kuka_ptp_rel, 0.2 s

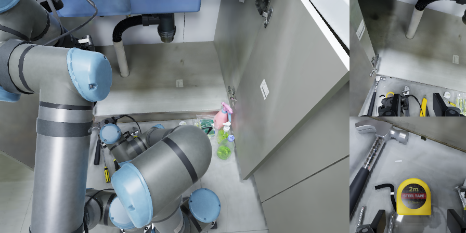R joints 124 -79 133 -167 -94 10, 355 240 59, 38 16 -91, 40 -92 1, 78. L joints 77 -119 81 -82 -85 -25, 356 218 595, 52 -4 -85, 19 -97 16, 44. Camera -132 -23 1007, 54 -4 -84, -7 -100 0

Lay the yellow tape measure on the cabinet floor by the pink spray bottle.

R: PTP_REL {A1 -0.25, A2 3.92, A3 -0.43, A4 -3.53, A5 0.11, A6 -0.22}
R: GRIP(78.2)
L: GRIP(44.2)
